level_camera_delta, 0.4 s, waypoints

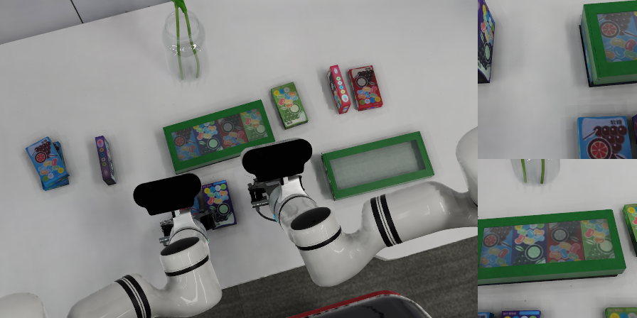R 54 1007 238, -13 89 43, 97 2 25, 39. L -89 1054 182, -9 93 36, 97 0 24, 45. Camera 1077, 0 96 27, 100 0 0

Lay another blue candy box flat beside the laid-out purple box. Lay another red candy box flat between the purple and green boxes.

R538496536497500499499 L500501502500500500512
